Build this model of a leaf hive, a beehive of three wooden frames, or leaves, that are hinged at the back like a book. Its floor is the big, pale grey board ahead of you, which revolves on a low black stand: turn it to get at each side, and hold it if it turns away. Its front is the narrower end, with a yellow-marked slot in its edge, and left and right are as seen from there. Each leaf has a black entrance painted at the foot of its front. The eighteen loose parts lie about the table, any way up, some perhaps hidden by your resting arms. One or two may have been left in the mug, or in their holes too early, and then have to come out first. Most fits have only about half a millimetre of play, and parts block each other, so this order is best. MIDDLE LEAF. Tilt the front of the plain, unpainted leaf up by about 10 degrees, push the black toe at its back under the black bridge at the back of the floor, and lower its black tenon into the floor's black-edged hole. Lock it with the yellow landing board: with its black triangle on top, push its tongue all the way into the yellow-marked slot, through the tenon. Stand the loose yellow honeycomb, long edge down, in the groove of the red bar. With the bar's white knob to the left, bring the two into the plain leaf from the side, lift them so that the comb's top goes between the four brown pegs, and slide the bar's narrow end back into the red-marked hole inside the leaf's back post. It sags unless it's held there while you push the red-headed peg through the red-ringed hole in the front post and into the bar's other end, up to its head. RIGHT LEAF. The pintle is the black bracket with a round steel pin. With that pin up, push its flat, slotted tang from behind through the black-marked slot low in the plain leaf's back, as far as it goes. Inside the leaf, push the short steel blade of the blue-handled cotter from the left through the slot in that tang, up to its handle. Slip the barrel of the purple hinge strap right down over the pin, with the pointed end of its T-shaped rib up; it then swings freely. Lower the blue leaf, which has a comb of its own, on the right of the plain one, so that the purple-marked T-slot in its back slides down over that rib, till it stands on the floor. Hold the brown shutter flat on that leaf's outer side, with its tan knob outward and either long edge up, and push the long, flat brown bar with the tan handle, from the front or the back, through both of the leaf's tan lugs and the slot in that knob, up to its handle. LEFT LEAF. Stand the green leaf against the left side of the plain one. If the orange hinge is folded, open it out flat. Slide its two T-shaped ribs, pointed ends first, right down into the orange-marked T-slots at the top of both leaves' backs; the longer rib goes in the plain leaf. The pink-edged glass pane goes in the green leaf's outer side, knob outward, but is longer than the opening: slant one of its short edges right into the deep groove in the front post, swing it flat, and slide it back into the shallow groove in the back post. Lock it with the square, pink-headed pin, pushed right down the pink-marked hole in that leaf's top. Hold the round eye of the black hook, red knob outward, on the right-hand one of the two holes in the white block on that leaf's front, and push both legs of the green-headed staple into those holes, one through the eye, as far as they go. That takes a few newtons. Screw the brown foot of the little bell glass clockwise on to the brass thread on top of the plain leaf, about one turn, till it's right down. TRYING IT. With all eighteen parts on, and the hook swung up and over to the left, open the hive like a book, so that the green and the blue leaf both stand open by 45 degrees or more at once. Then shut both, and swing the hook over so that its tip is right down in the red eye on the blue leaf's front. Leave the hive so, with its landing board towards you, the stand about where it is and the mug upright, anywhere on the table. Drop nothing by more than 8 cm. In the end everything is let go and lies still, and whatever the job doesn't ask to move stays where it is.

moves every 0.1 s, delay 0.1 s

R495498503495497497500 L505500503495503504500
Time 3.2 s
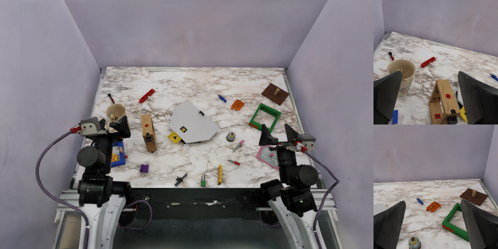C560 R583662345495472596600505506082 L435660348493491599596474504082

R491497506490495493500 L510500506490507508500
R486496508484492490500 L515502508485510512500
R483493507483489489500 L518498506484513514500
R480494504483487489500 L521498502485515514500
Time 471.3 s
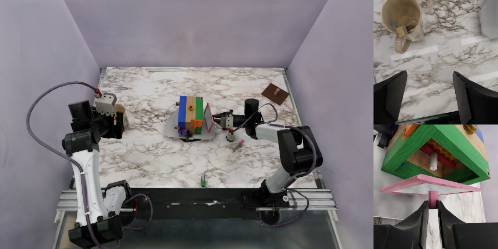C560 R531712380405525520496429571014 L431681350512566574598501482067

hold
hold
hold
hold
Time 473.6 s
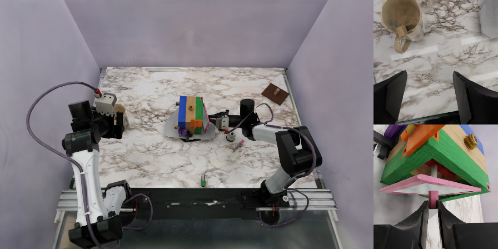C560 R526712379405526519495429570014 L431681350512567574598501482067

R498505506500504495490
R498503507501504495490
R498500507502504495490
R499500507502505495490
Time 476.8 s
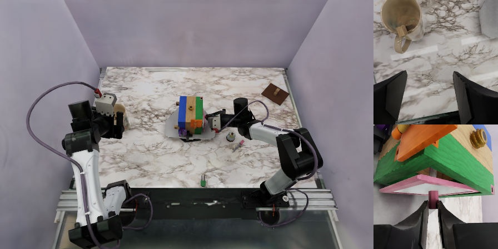C560 R524713381412538528492429570014 L431681350512567574598501482067

R497500510500503502490
R497500512500503502490
R497500513501503501490
R497500514501503501490
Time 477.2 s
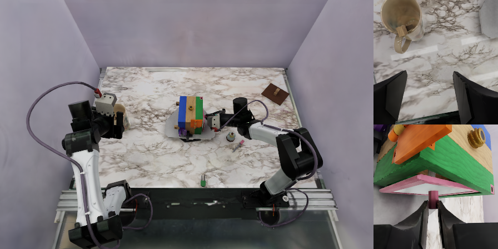C560 R523713382412538529493430571014 L431681350512567574598501482067

R498500512501503501490
R498500509
R498501508
R498501507
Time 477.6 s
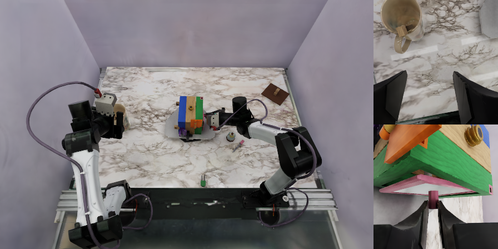C560 R523713383413538530494430571014 L431681350512567574598501482067

R498501507
R498501506
R499500504
hold
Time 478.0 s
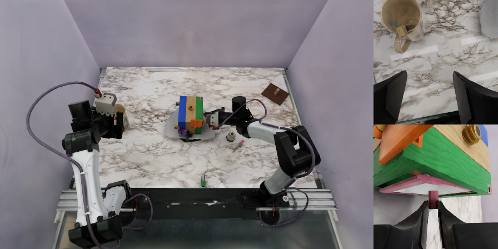C560 R523713385412537531495429570014 L431681350512567574598501482067

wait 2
R500500501
R499500500500501501490
R499500500500502500490
R500500500500503500490
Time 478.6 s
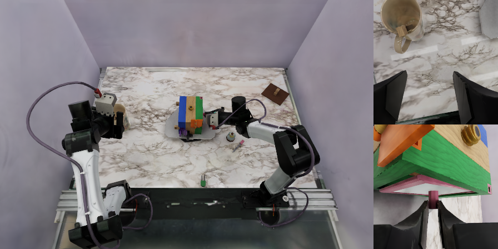C560 R522713385412537531495429571014 L431681350512567574598501482067

R500500500500504500490
R500501500500504500490
R501501500500505500490
R501501499500505500490
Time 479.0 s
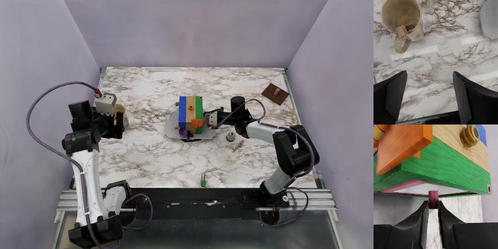C560 R522713385413537532497430571014 L431681350512567574598501482067

R502501498500505500490
R502501498500504500490
R502501497500504500490
R502501497500504500490
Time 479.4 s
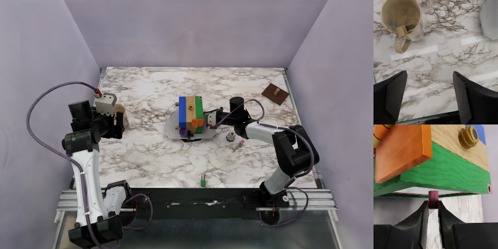C560 R521713385413537534498430571014 L431681350512567574598501482067

R503501497500505500490
R503501497500505500490
R503501497500504499490
R503501497499503499490
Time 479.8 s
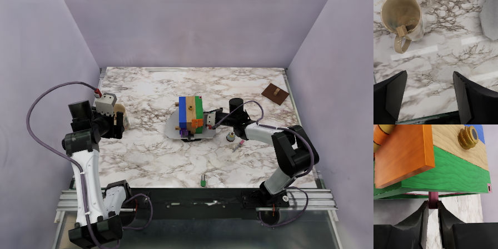C560 R521713385414536537501429571014 L431681350512567574598501482067

R503501497
R503501497
R503501497
R503501497
R503501497
R503501497
R504501496
R504501496500501499490
R505501496
R505501496500500499490
R505501496500499499490
R505501495500498499490
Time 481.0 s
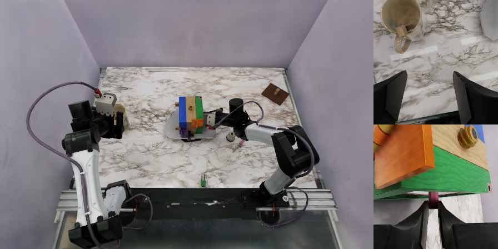C560 R521713385414536537501429571014 L431681350512567574598501482067

R504501494
R504501495
R504501496
R502501497
R500502497
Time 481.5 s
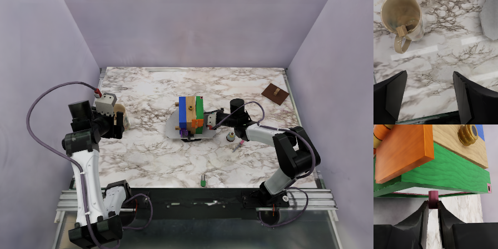C560 R522713385415536538501429571014 L431681350512567574598501482067

R499502497
R499502497
R499502497
R499502497
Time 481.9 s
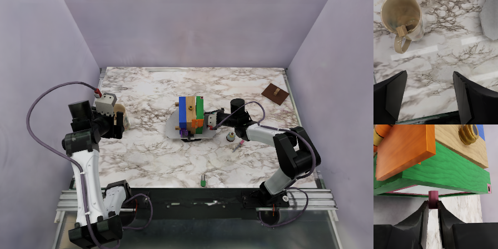C560 R522713385415536537500429570014 L431681350512567574598501482067

R499502497
R498502498
R499501498
R499502498
R499501498
R499501498
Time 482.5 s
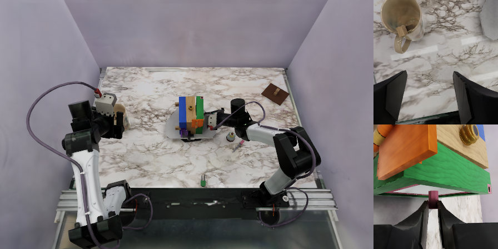C560 R522713385414536537500429570014 L431681350512567574598501482067

R499501499
R499501499
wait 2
R500501498
R500501497
R500501496
R500501496
R500501497
R500501497
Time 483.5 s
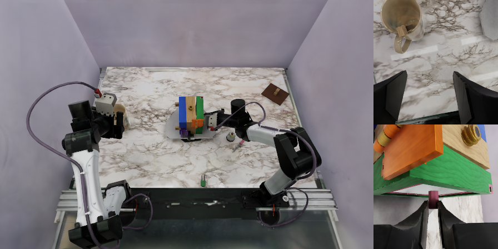C560 R522713384414536536500429571014 L431681350512567574598501482067

R500501497
R500501496
R500501497
R499501498
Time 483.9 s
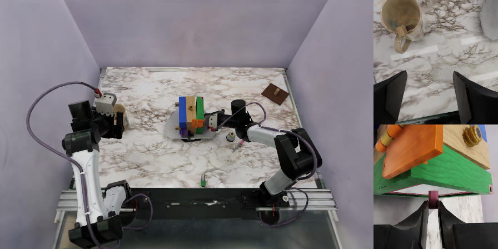C560 R523713383414536536500429571014 L431681350512567574598501482067

R499501498
R499501498
R499501498
R499501499
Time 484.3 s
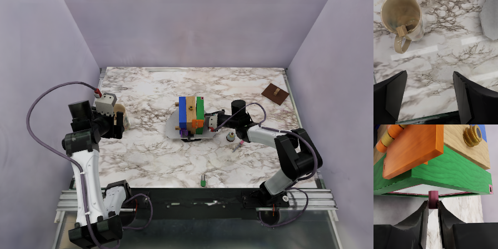C560 R523713383414536537500429570014 L431681350512567574598501482067

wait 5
R499501499
R499501498
R499501498500498500490
R498501498
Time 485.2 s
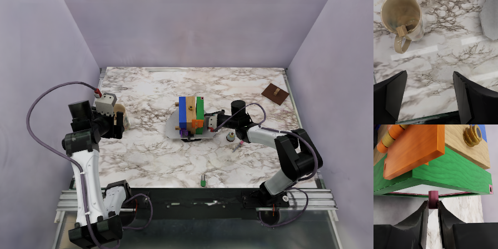C560 R522713383414536537500429570014 L431681350512567574598501482067

R498501499500497500490
R497501499500496500490
R496501500500495500490
R496501500500494500490
R496501500500494500490
R496501500500494500490
R496501500500494500490
R496501500499494500490
R497501500499495500490
R498501499499497500490
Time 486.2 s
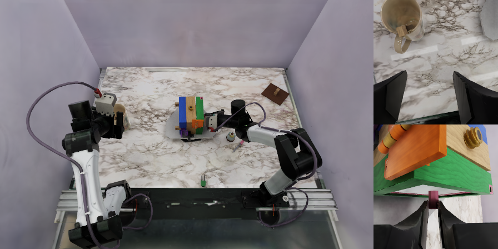C560 R522713383413536533497429570014 L431681350512567574598501482067

hold
hold
hold
R499501499500499500517
R500501499500500500517
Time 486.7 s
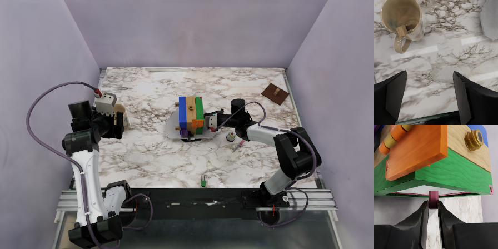C560 R522713383413536533497429570014 L431681350512567574598501482067

R500501499500500500515
R502498505502503500500
R502497507502503500500
R502497506502503500500
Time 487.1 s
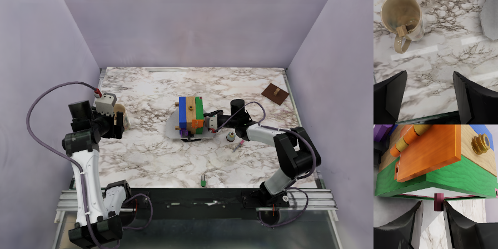C560 R521714381412537529495430572030 L431681350512567574598501482067

R502497506502503500500
R509494504502503500500
R516491501502504500500
R527487497502503499500
R537482491501503499500
R532482490494506500500
R521487488486508500500
R512495488479510500500
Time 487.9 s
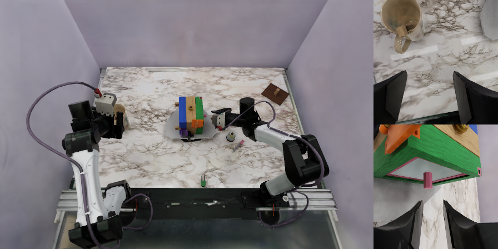C560 R531707381414537535500430572030 L431681350512567574598501482067

R510499490475512500500
R512496495476515501500
R514494497477517501500
R516495497477519501500
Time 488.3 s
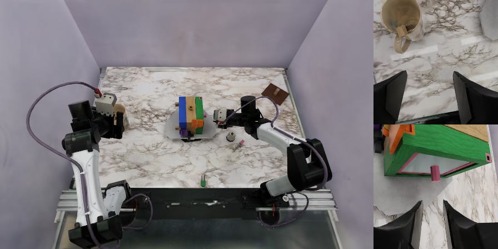C560 R533709378418545534508449586030 L431681350512567574598501482067

R518495498477520500500
R520496498478521500500
R521496498478521500500
R522497497478522501500
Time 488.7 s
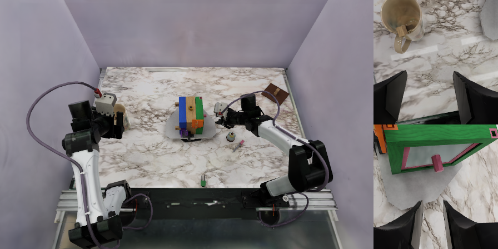C560 R536711377423553536522469593030 L431681350512567574598501482067

R524498498479523501500
R524498497479523500500
R523498496480523500500
R523496497481523500500
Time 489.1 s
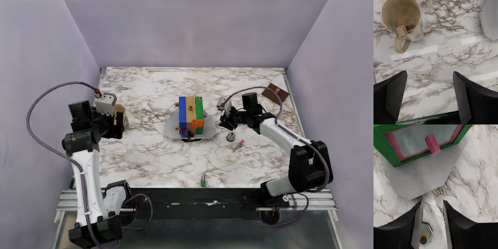C560 R541713376431562538539488591030 L431681350512567574598501482067

R523498496481524500500
R523498496481524500500
R523498495481525500500
R523498495481525500500
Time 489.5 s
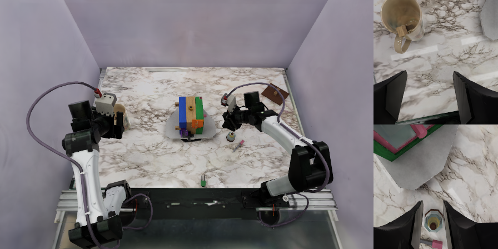C560 R547714374439569539557505582030 L431681350512567574598501482067

R523499494481525500500
R523500494481525499500
R523501493482525499500
R523502493482526499500
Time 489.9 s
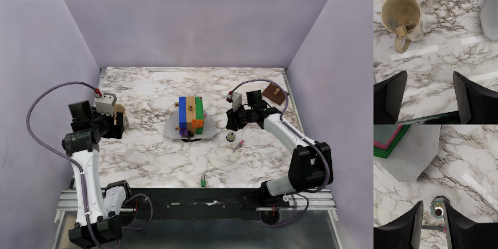C560 R552714373447576538573517566030 L431681350512567574598501482067

R523503493481526499500
R523503493482526498500
R522502493482526498500
R522502491482527498500
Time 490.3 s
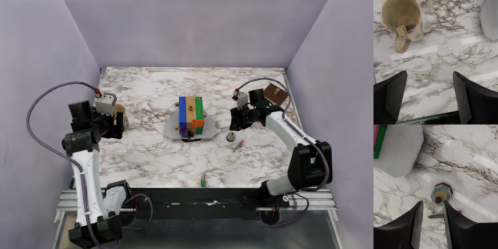C560 R557716370456582536585526545030 L431681350512567574598501482067

R521502491482527498500
R521502491483527497500
R521502490483527497500
R521502490484527496500
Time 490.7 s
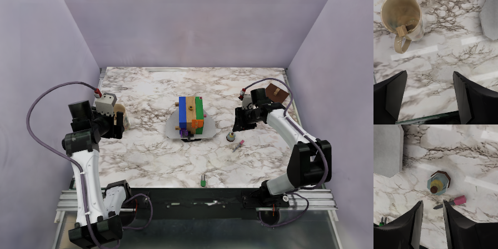C560 R561717368465588532593530520030 L431681350512567574598501482067

R521501490484528496500
R521501490485528496500
R520501490485528495500
R520501490485528495500
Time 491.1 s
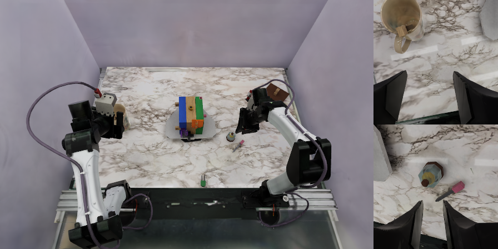C560 R565718365474593526595529493030 L431681350512567574598501482067

R520501490485528494500
R519502490485529494500
R519503490486529493500
R518504490486529492500
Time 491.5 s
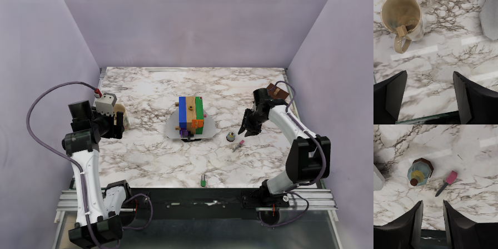C560 R569719363482596519591524467030 L431681350512567574598501482067

R518504490487529492500
R517506491487529491500
R515507492489528491500
R513506494491523491500
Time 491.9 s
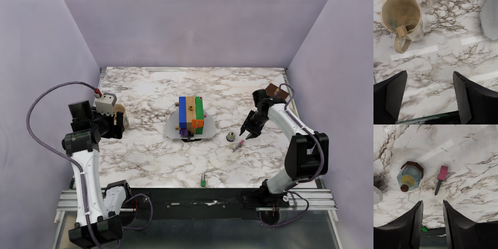C560 R571722361491599512581514443030 L431681350512567574598501482067

R511506495493519492500
R510506496494516492500
R509507496494515492500
R508508495494515492500
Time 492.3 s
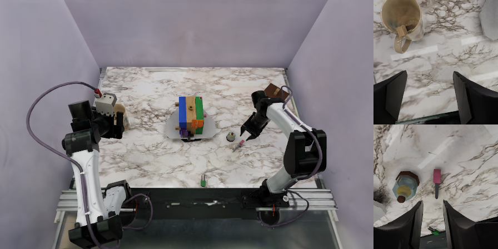C560 R572724361497600508571508430030 L431681350512567574598501482067

R507506495494512493500
R507503494496508494500
R507500494496505494500
R507499494497503495500
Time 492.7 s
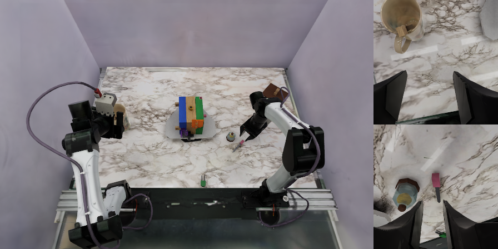C560 R573726361500600506565505424030 L431681350512567574598501482067

R507499494497502495500
R507499494497501495500
R506499495497501496500
R504498496498500497500
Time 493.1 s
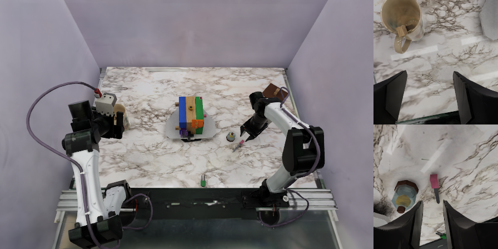C560 R574726360503600504564502423030 L431681350512567574598501482067

R502498499
hold
hold
hold
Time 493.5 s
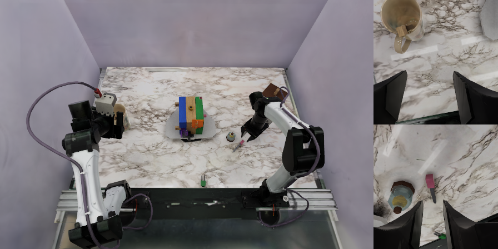C560 R574725360504600503564500423030 L431681350512567574598501482067

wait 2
R499503501500498501500
R499506502500497501500
R498509502500495501500
R498509502500495501500
R497509503501493501500
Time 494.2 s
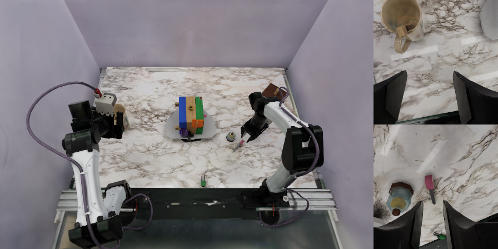C560 R574727360505600502565498424030 L431681350512567574598501482067

R497510503501493502500
R497512503501492502500
R498512502501493502500
R498513500500494502500
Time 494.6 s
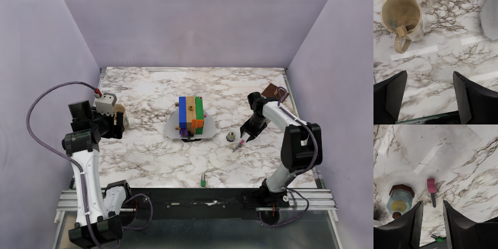C560 R574729361504600503569499428030 L431681350512567574598501482067

R498513498500496502500
R498515497499497502500
R498516495499497502500
R498517496499497502500
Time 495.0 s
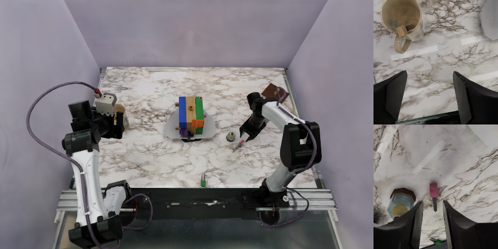C560 R574731362504600503570499429030 L431681350512567574598501482067

R498517495499498502500
R498517496
R498517496
R498515496
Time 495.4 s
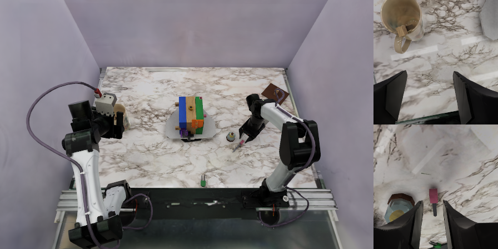C560 R574734362504600503571499429030 L431681350512567574598501482067

R498515496
R498515496
R498514495
R498511495
